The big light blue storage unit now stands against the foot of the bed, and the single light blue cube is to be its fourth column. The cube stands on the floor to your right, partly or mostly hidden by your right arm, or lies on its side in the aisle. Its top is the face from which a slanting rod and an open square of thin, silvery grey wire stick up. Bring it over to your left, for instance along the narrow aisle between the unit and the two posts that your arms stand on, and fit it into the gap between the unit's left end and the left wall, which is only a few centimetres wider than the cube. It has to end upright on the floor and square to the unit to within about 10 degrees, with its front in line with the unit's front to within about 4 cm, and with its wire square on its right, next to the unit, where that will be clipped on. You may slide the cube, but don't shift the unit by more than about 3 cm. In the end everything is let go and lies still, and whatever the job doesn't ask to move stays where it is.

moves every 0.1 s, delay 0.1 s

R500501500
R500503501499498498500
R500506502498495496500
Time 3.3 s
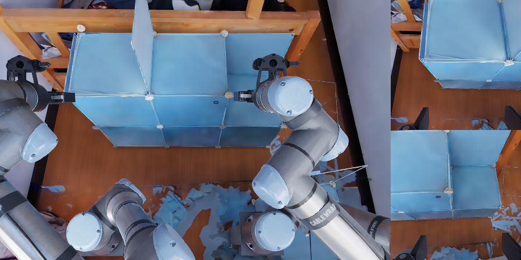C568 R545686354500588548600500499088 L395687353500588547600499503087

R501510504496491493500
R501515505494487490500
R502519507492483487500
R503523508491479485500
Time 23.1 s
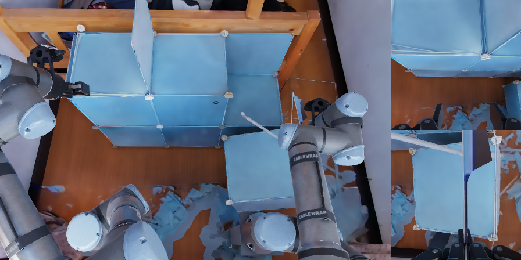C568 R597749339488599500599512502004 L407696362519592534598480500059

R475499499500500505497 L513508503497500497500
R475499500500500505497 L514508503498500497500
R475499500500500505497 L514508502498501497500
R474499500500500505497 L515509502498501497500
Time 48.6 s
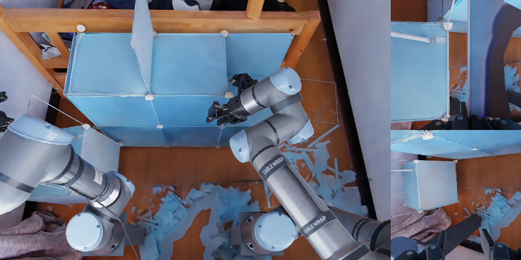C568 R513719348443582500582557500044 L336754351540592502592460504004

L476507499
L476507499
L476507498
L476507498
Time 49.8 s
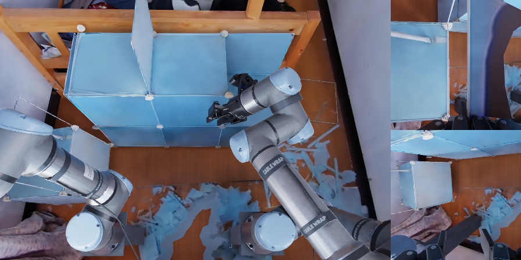C568 R513719348443582500582557500044 L320758350540592502592460504004

L476504498
L480503499
L488506499
L496510499
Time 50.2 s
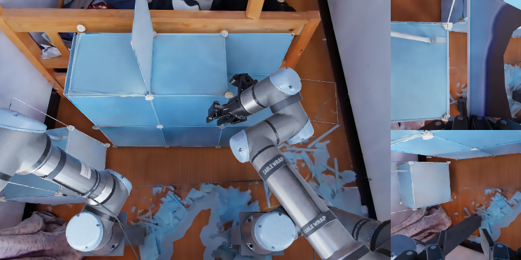C568 R513719348443582500582557500044 L315758350540592502592460504004

L506510499
L513510499
L519509499
L523506500
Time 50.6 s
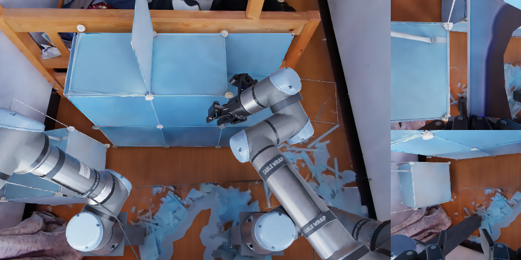C568 R513719348443582500582557500044 L315761350540592501592460504004

L525504501
L526504501
L526504501
L524504500
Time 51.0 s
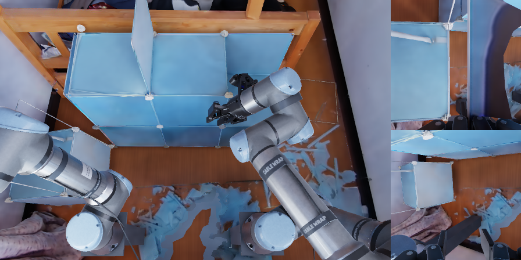C568 R513719348443582500582557500044 L320762350540592501592460504004

L524504501
L524504501
L525504501
L526504501
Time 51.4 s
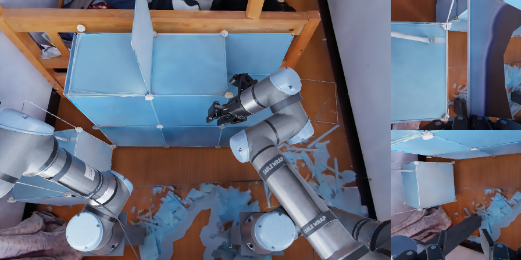C568 R513719348443582500582557500044 L325763350540592501592460504004

L526504501
L527504501
L526504501
L524504501
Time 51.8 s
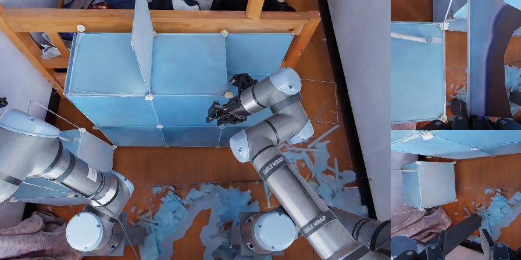C568 R513719348443582500582557500044 L331764351540592501592460504004

L524504501
L524505501
L525505502
L526505502
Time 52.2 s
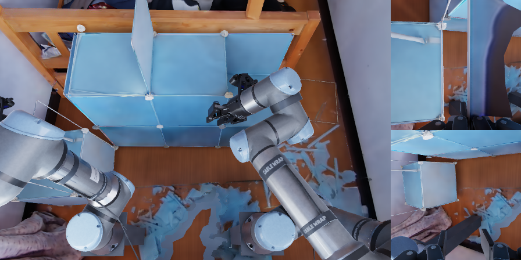C568 R513719348443582500582557500044 L337765351540592501592460504004

L526506502
L526506502
L526506501
L524505501
